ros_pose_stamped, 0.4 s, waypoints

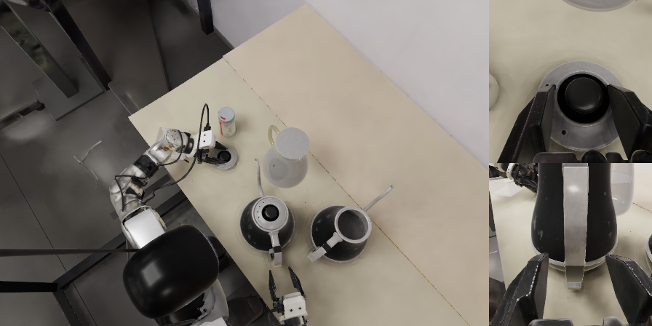R 197 -112 105, 38 90 -21, 92 -40 -1, 45. L 276 267 32, 66 -52 -55, -61 -79 1, 39. Camera 102 -88 996, 21 29 -94, 81 -59 0
right_pose: {position: {x: 0.1973, y: -0.1119, z: 0.1049}, orientation: {x: -0.653, y: -0.424, z: -0.521, w: 0.349}}
right_gripper: {position: 0.0446}
left_pose: {position: {x: 0.2761, y: 0.2665, z: 0.0319}, orientation: {x: 0.834, y: -0.282, z: 0.447, w: 0.160}}
left_gripper: {position: 0.0387}

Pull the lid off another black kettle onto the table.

right_gripper: {position: 0.0457}
left_pose: {position: {x: 0.2659, y: 0.2645, z: 0.0843}, orientation: {x: 0.830, y: -0.307, z: 0.436, w: 0.165}}
left_gripper: {position: 0.0380}
